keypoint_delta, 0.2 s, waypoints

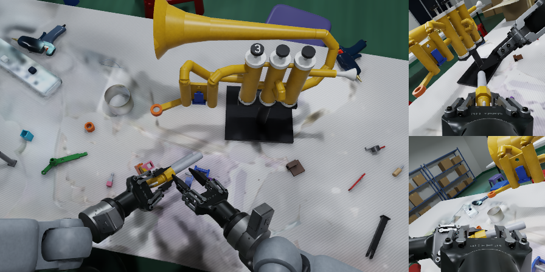R -50 802 269, -65 25 72, 72 50 48, 50. L -85 851 287, 64 43 64, 47 44 -77, 28. Camera 1046, 0 91 42, 100 0 0

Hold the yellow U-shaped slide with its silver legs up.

R494477505498516496510515498 L507497493483490524513510480
